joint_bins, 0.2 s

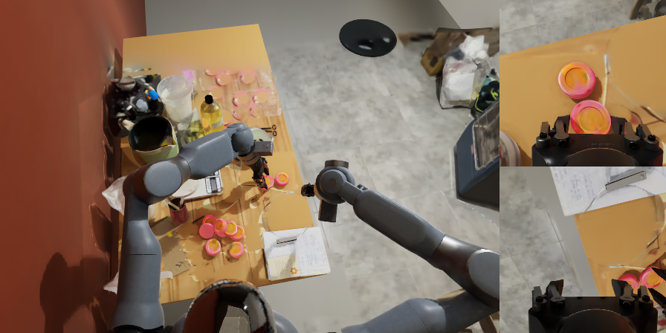R joints 63 34 -88 113 -13 29 -68, 488 -220 163, 36 -2 -93, 5 100 0, 67. L joints 136 85 -76 -56 -73 19 52, 597 -59 18, -2 -35 -94, -100 5 0, 57. Camera 16 -27 1146, 49 3 -87, 7 -100 1

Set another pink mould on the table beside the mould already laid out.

128 128 128 128 128 128 128 168 124 125 128 125 128 128 130 173
